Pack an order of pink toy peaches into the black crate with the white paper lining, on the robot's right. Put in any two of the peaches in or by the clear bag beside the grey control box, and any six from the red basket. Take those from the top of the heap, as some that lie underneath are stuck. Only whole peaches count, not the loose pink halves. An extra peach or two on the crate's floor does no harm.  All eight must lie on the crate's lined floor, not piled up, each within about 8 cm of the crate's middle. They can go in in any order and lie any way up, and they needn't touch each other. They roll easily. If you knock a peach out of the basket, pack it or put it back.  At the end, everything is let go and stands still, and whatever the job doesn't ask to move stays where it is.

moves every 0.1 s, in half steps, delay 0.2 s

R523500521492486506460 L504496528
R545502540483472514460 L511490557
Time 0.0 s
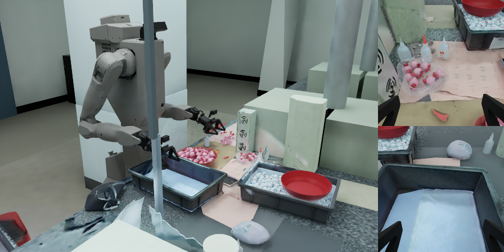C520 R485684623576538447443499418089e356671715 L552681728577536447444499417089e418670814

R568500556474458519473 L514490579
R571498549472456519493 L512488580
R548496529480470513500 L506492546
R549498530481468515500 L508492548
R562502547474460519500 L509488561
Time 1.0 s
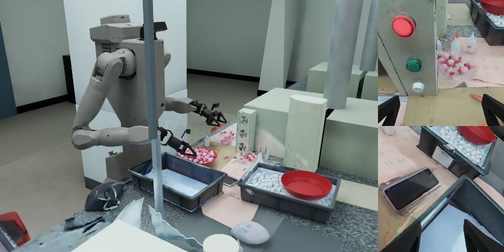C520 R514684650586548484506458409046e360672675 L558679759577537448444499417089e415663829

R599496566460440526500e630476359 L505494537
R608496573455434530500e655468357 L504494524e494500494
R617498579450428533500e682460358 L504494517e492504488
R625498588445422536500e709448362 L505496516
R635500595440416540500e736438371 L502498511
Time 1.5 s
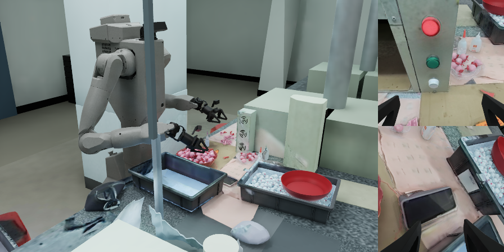C520 R528685664583556501538446425046e376671656 L559676768577536447443499418089e415661833

R637500594438416541500e745430384 L502498506
R627498584442420539500e733428399 L503498505
R629498583440420540500e741422411 L502496503e493508478
R618496573442426536500e726422425 L502498503e493508476
R622496575440424537500e736416440
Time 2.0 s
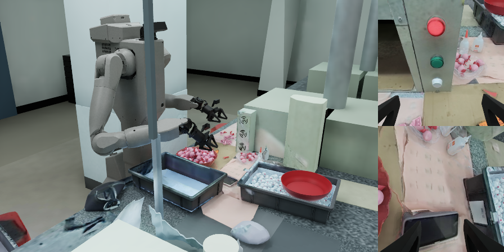C520 R540686675574566513562442447046e395667644 L559676770577536447443499418089e414661832

R608494563445432534500e713418453
R613494567443430533500e723410468
R600490554449438529500e696418478
R610492562448434530500e709410497 Le495508482
R593492546454446525500e674422502 Le496508479
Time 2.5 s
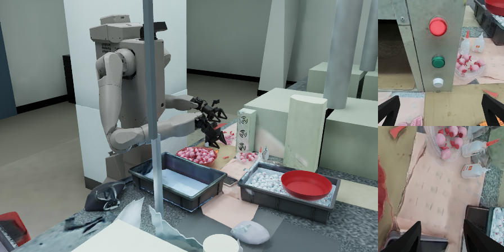C520 R552687686560578519580444478046e419661639 L559676770577536447444499417089e413662830

R602494557453440526500e683416523
R607502561454438528500e686414545
R590502549464452521500e650428545
R589508551466452520500e642430559
R565502536476466514500e600448549
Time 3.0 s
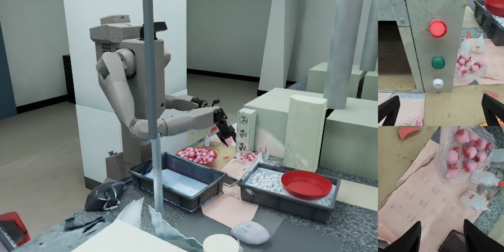C520 R566689697540590517588457520046e446650641 L559676770577535447444499417089e413663827

R560526532475464517500e591454562 Le496506483
R557556532472458519500 Le495506482
R544574516473464520500
R532564515479468516500e557472572
R523540509490484507500
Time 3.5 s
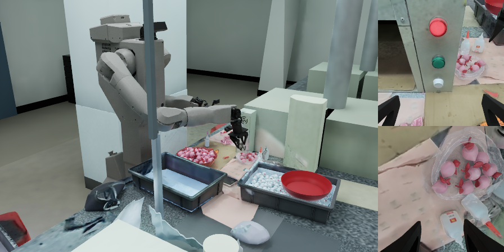C520 R581698705523597506579478557046e470639655 L559676770577535447444499417089e412663826

R513526501
R506522487
R502522484
R501516490
R499514491
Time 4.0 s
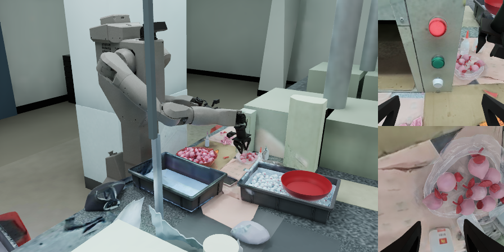C520 R585707708518598501573485567046e476636665 L559676770577535447444499417089e412663825

R498508497
R498504497
R498504494
R497504492
R498504494
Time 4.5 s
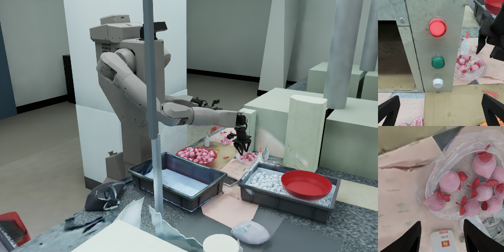C520 R585708707518598501573486567046e476637666 L559676770577535447444499417089e412663825

R498502494
R498502494
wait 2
R499526498499500503507
R498554497499500503507
R498560497
R498550504
R503530505
R506520506
R507512503
